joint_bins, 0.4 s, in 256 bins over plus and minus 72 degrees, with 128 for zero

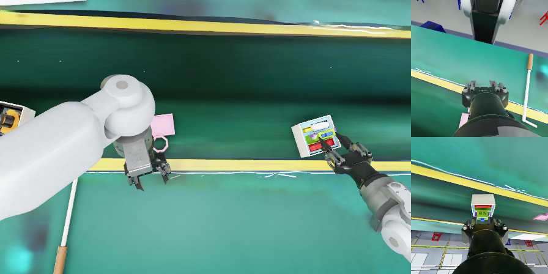R joints 7 15 -79 102 -95 11 -13, 533 -358 97, 67 18 -72, -28 96 -1, 43. L joints -20 -65 87 -69 -25 -34 78, 411 93 94, -47 -11 -88, -29 96 4, 54. Camera 430 12 868, 13 -6 -99, 0 -100 6

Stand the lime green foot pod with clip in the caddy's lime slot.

126 130 127 126 128 125 128 0 128 128 128 128 128 128 128 136
